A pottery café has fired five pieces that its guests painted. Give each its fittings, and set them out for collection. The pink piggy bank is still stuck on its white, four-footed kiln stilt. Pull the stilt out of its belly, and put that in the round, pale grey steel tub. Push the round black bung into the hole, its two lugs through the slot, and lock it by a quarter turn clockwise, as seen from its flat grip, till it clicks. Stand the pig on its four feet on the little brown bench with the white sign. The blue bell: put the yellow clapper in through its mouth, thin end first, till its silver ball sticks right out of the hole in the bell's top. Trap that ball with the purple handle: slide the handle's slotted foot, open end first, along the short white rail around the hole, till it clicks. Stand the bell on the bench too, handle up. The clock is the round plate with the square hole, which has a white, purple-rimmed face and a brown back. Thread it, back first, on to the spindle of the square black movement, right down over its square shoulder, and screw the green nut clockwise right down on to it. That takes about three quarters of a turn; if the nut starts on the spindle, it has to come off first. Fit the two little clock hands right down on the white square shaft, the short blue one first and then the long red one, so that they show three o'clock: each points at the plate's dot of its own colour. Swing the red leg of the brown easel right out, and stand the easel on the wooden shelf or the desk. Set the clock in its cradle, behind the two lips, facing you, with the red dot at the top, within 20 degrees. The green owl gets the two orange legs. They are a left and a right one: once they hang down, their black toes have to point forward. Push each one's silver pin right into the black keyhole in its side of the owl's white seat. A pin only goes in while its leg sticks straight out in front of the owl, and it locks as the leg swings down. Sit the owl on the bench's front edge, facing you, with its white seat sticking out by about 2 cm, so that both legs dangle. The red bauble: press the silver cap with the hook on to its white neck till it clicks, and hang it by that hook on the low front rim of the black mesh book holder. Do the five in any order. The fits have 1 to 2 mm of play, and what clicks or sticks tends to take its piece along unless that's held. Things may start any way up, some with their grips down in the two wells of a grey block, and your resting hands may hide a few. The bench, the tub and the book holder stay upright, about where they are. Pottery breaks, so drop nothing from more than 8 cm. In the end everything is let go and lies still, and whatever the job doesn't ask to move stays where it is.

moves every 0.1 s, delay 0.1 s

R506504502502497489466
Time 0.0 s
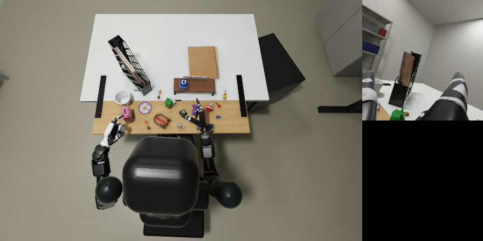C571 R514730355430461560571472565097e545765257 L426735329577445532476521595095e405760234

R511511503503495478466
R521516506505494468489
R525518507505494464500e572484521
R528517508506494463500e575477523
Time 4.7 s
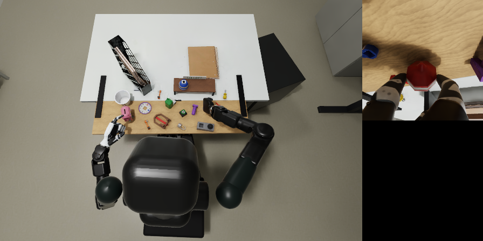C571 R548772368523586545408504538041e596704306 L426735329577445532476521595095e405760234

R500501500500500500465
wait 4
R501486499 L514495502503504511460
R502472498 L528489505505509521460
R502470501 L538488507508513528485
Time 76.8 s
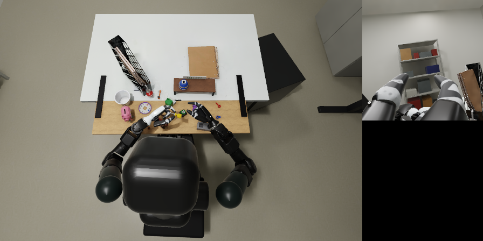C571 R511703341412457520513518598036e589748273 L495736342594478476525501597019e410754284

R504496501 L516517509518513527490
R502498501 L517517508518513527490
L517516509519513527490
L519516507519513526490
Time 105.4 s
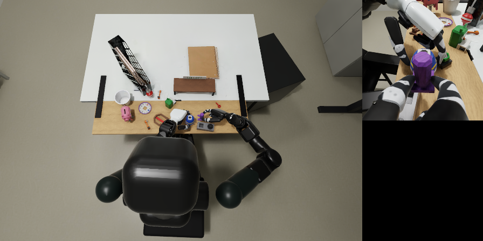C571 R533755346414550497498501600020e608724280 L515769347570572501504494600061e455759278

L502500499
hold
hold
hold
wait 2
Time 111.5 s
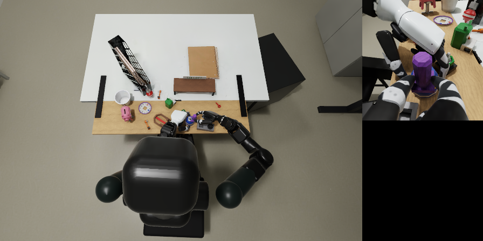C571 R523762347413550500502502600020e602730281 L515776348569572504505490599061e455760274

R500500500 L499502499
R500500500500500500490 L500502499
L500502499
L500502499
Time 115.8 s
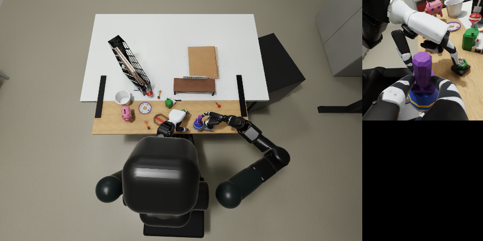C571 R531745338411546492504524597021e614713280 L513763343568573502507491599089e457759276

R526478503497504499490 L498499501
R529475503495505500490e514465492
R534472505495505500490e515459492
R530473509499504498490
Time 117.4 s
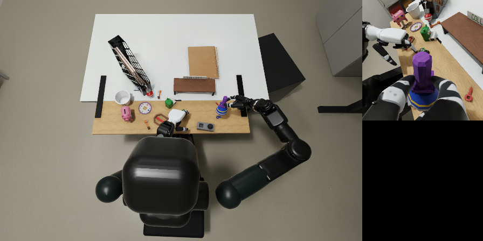C571 R562728362416553512535536587021e617686285 L512763344568573503506491599089e457759276

R488495528506502501490
R488500533507503500490e484499522
R486502538507504500490e481499525
R486494528506502501490
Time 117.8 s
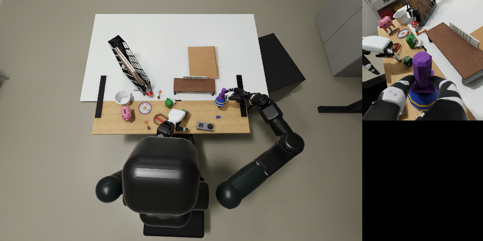C571 R561731372418554518540530587021e613687291 L512763344568573503506491599089e457759276

R482493529508501502490
R483501532508503501490
R483506535508504500490
R482504524506501501490e481504518
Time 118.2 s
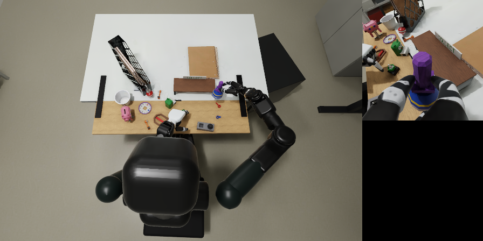C571 R557732384420553527544522587021e607689299 L512763344568573503506491599089e457759276

R481507523506501501490e480506518
R481505528508502501490
R480503529508502501490
R482505518505500501490
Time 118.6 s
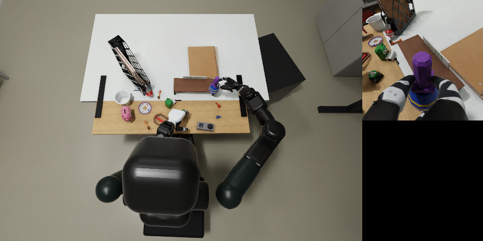C571 R553736394422552535548514587021e600692305 L512763344568573503506491599089e457759276

R484507513504500501490
R488507512504500501490
R491507511504501501490
R492506509503501502490
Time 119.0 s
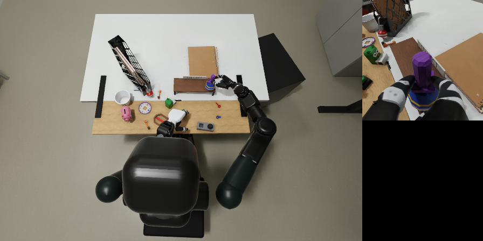C571 R549740400423551538549508587021e593697310 L512763344568573503506491599089e457759276

R492504507503500502490
R494500505
R496500503
R498501502
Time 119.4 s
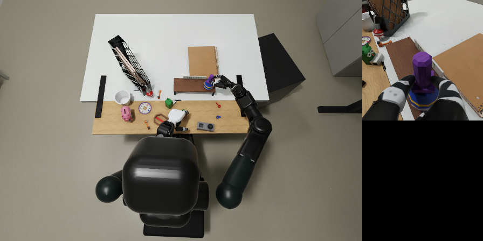C571 R547743402423550539548507587021e591699311 L512763344568573503506491599089e457759276

R499503502
R499504502
R498501501
R498498501
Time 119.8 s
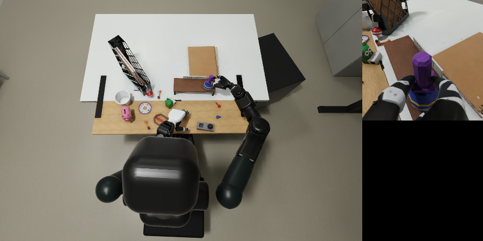C571 R547745402423550539549507587021e590701311 L512763344568573503506491599089e457759276

R499496501
R499496501
R499496501
R499496501
R499497501
R500497501
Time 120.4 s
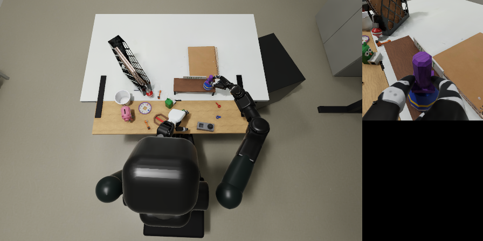C571 R547745402422549539549507587021e590701311 L512763344568573503506491599089e457759276

R500498501
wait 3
R504496503
R509492506501499500490
R507497504
R502502502
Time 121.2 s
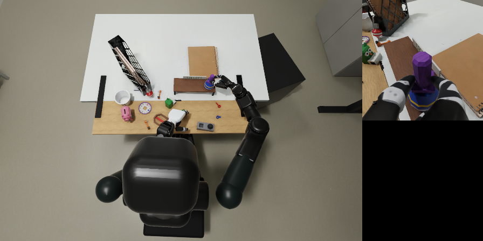C571 R549744403422549539548507587021e589701312 L512763344568573503506491599090e457759276

R498505499
R498506499
R499506499
R499507499
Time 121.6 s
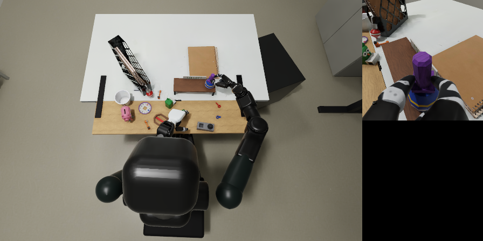C571 R549744404422548540548505587021e588702312 L512763344568573503506491599090e457759276

R499506499
R499505499
R499503498
R499502498
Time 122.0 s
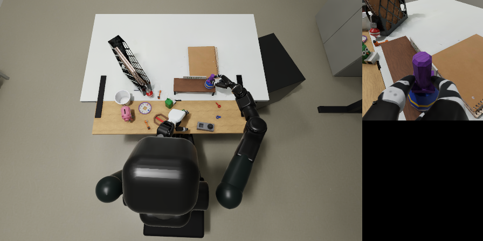C571 R549745404422548540548506587021e587703312 L512763344568573503506491599090e457759276

R500502499
R501502499
R500502499
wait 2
R500501499499500500531
R500501499499500500531
R500500500500500500516
R500500500500500500505
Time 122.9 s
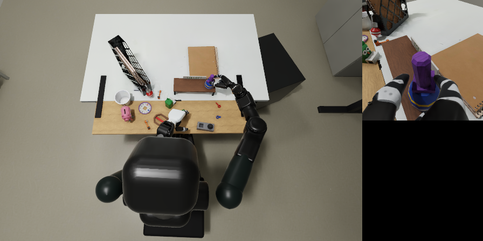C571 R549745404422548539548506588035e587703312 L512763344568573503506491599090e457759276

hold
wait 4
R500478498
R499456496501501500500
R511450484500496503500
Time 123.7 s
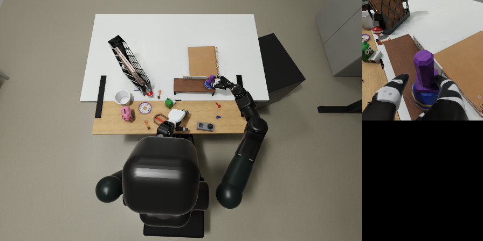C571 R546742402422550537547508588036e591700311 L512763344568573503506491599090e457759276

R527454473499491505500
R539481459497489506500
R543502451496488506500
R537520445496489505496
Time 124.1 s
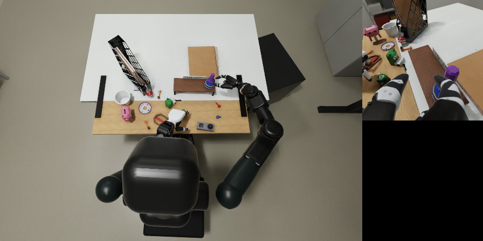C571 R554731387412543520529514595036e602694303 L512763344568573503506491599090e457759276

R531526444498491505500
R521530442500492503500e530521459
R515532442501495501500e529521456
R507539439501497499500
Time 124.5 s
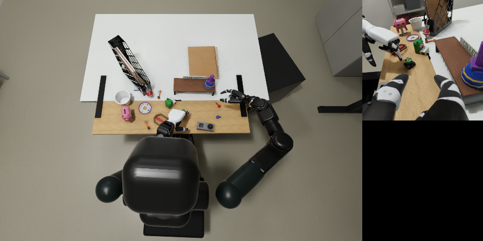C571 R559738366408538509515512598036e612699290 L512763344568573503506491599090e457759276

R503542439502499497500
R497538443502500495500
R493537447502502493500
R489531456501502493500e511511469
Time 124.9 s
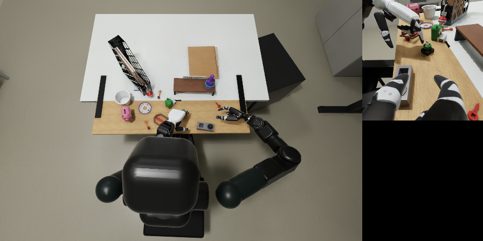C571 R556751348410543511514505599036e619703277 L512763344568573503506491599090e457759276

R488527462500502494500e507513475
R488523472499502497500
R488519479
R493509491
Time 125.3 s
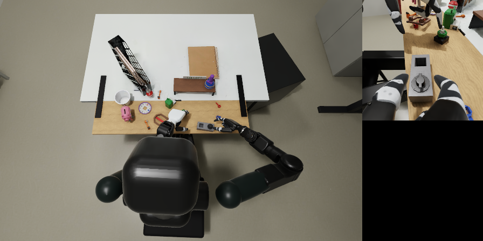C571 R551760336414549513517503598036e621706269 L512763344568573503506491599090e457759276

R497503497
hold
hold
hold
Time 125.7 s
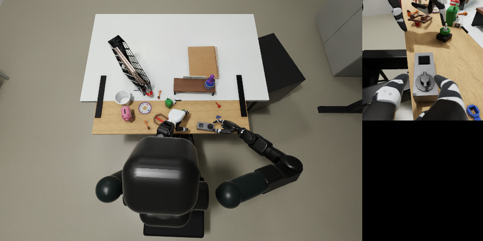C571 R551762335414549513517503598036e621707269 L512763344568573503506491599090e457759276

hold
R497505501501500499500
R495510501
R493511501
R493510501
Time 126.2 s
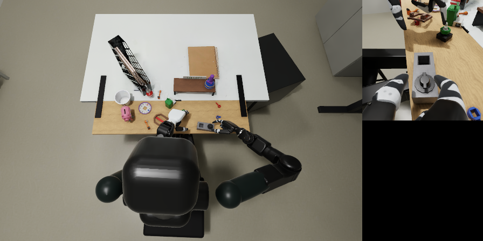C571 R549764335414550513517502599036e620708269 L512763344568573503506491599090e457759276

R496506501
R497506500
R497507501
R497507501
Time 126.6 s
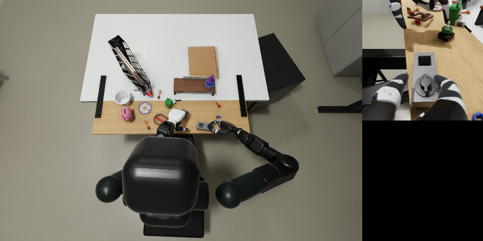C571 R547766335414550513517502599036e619711270 L512763344568573503506491599090e457759276

R497506500
R498506501
R499504501
hold
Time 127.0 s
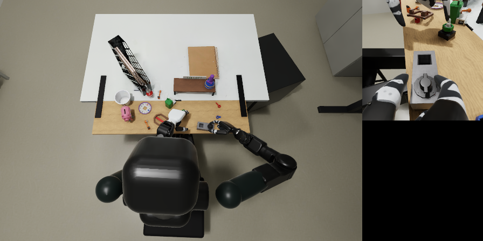C571 R546768335414550513517503599036e618712271 L512763344568573503506491599090e457759276

hold
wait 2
R503501500
R505501499500500499500
R504501499500500499462
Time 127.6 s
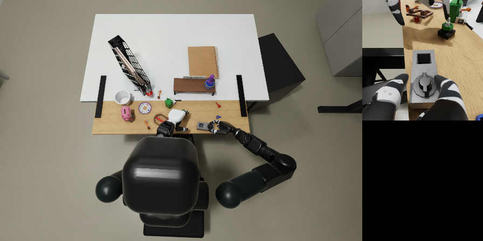C571 R547768335414550513517503599036e618712271 L512763344568573503506491599090e457759276

R502500499500499500462
R501500499500499500491
R501501499500500500491
R500500499500500500491
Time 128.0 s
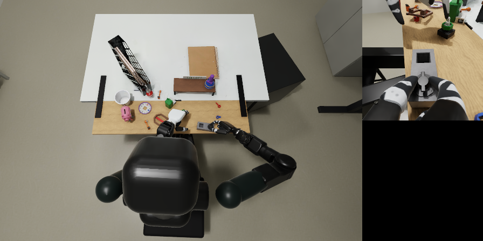C571 R547768336414550514517502599015e618712271 L512763344568573503506491599090e456759276

hold
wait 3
R499496500 L490487492503500500460
R498491502 L480474484506500500460
R500488503 L470462482511501498476
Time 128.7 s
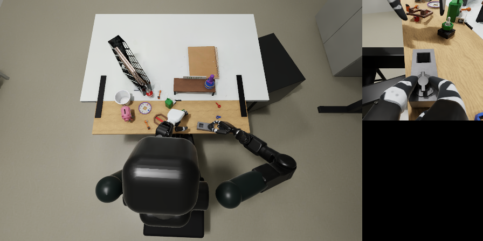C571 R547768335415550513517502599015e618712271 L508757342569572506505487599053e454760275

R500485502 L465459482514502496494
R500483502 L459458489517505493500
R500481503 L455460495519507490500
R500478503 L451470509520507485500
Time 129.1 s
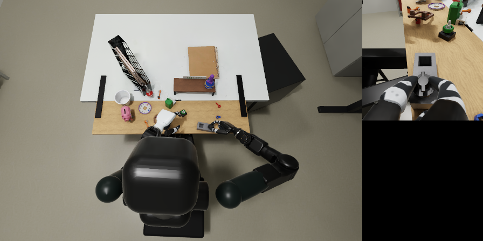C571 R547765335415551513517503599015e619709270 L498742337577563513510468594047e443762274

R499476503500500502491 L451480516518508481500
R484467506494504514491 L455497524512504479500
R470460510488508525491 L462507528508502478500
R461465510486508530491 L481515526503502480500
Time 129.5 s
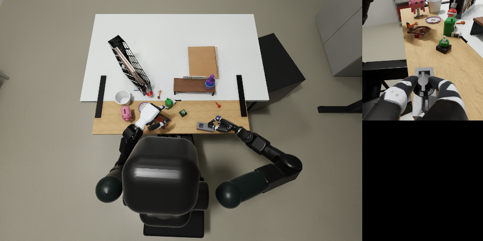C571 R543752337408536516522515596015e619709271 L481730345595526515504441581047e423763271

R458473510485508532491 L496518525501502484500
R456480510484509532491 L508514516499501491500e493497507
R455482508483509533491 L514509508498500497500e490496508
R454484507483508534491e468552503 L511504501
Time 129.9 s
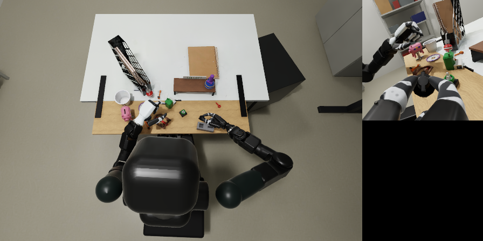C571 R529742343404498526523544587015e613720274 L482736351598512514496441581047e421763270

R454487507483508534491e461556500 L504501500
R453494506482509534491
R453496506482509534491 Le485495504
R454495507482509534491 Le482494505
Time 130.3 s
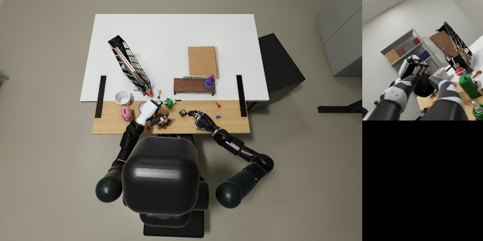C571 R514738348418464543509568573015e598738274 L483736351598511514495441581047e418762272

R454495507483508534491 L500502500
R459498505486507529491e431547484
R464500504488506525491e433540480
R471504500490503519491 Le488495503
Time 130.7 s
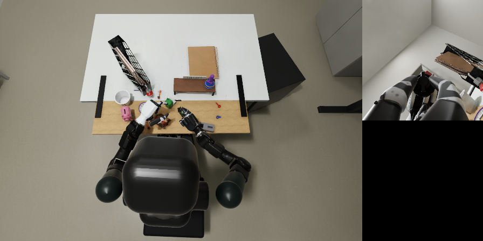C571 R502735353442444559488578562015e578753272 L483736351598513514497441581047e415761273

R476504499492502513491 Le487495504
R487499500496501508491
R496498501499500504491e487506494
Re493504495
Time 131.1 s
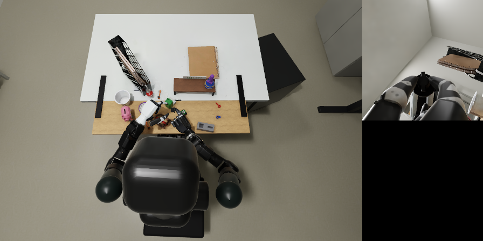C571 R495736352449442563479580557015e567759269 L483736351598513513497441581047e413760273

hold
hold
hold
hold
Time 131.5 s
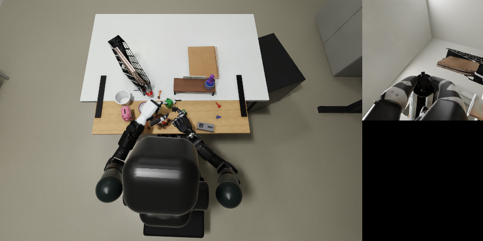C571 R497737352450442564479580557015e566760268 L483736351598513514496442581047e412760274

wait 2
L506502499
L511503498501501499500
L513503498
L513504498
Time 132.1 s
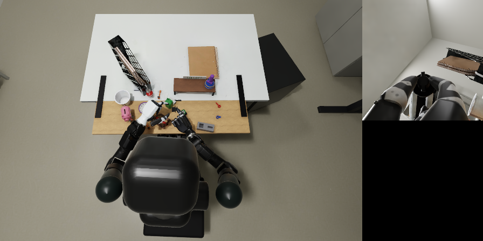C571 R496737352449442563479580557015e566760268 L485737351598512513496441581047e413760274

L509502499501500500500
L507501500e497498504
L508501500e497497506
L508502500
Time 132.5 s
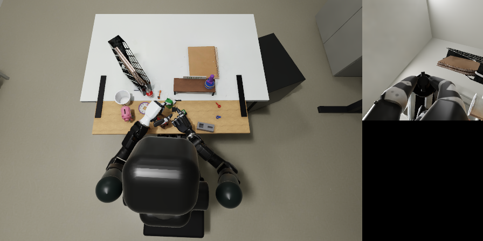C571 R496737352449442563479580557015e566760268 L489737350598511513496440580047e415760274

L506501501
L505501502
L505501502
L504501501
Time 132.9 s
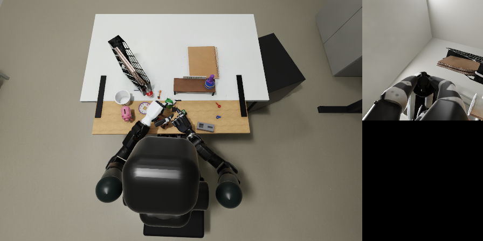C571 R496737352449442563479580557015e566760268 L490738351598512513497440580047e415760275

L503501500
hold
hold
hold
L501502500500501502500
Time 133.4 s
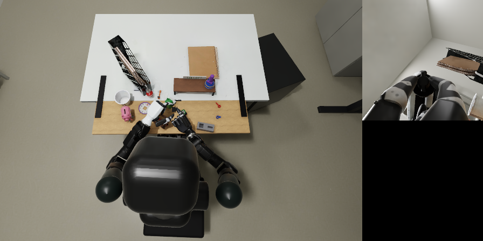C571 R496737352449442563479580557015e566760268 L491738351598512513497440580047e415760276

L501502499500501501460
L500501500500501501460
L500501500500500501481
L500501500500500500481
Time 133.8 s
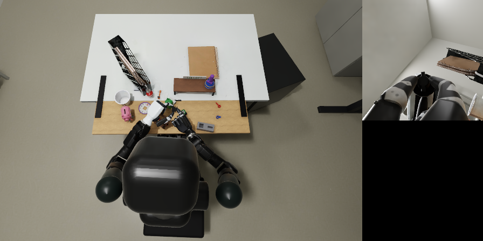C571 R496737352449442563479580557015e566760268 L491738351598512513497440580025e415760276

L500501500500500500481
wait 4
R500500500500500500540
R500500500500500500540
R500500500500501500525
R500500500500501500508
R499501500500500500505
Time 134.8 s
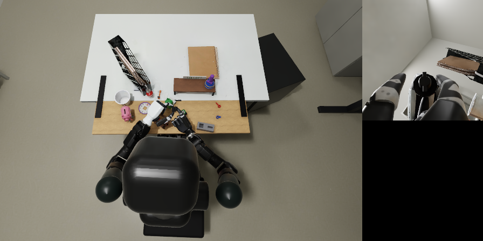C571 R496737352449442563479580557043e566760268 L491738351598513513497440580025e415760276

R500501500
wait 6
R519492505499500499500
R537484509499501498500
R541473490498505492500
